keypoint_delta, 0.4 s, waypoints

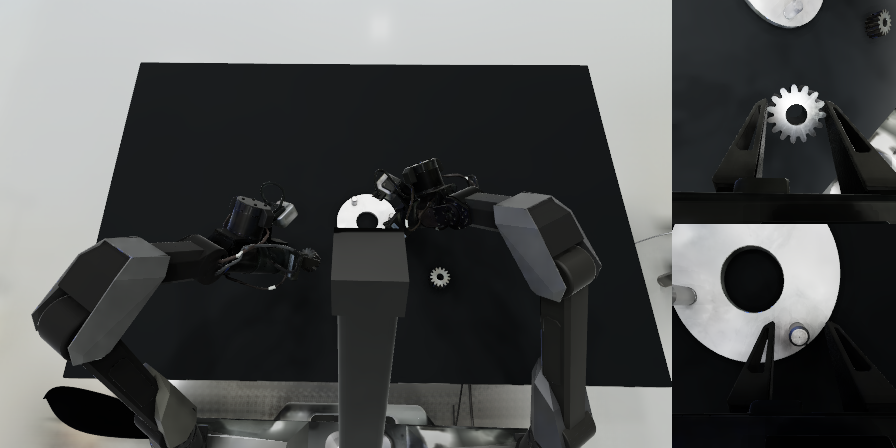R 110 901 393, -39 86 31, 63 0 78, 39. L -72 823 271, 63 74 21, 73 -48 -50, 42. Camera 923, -2 92 39, 100 2 0

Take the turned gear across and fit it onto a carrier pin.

R522459496433447497454456541 L470467597533428507573446475
